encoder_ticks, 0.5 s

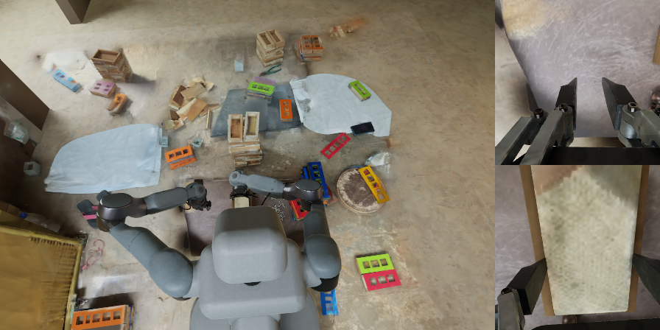R joints -3 81 -63 64 142 -24 67, 475 25 144, 4 -1 -100, -5 -100 1, 83. L joints -20 -42 92 -99 -139 25 -46, 410 227 199, 8 0 -100, -5 -100 0, 26. Camera -101 2 1587, 49 -2 -87, -7 -100 -2
2013,2966,1331,2781,3666,1779,2805,83,1817,1573,3100,918,463,2332,1523,26

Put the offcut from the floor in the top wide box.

2006,2967,1326,2783,3654,1789,2798,42,1817,1573,3100,918,463,2332,1523,26
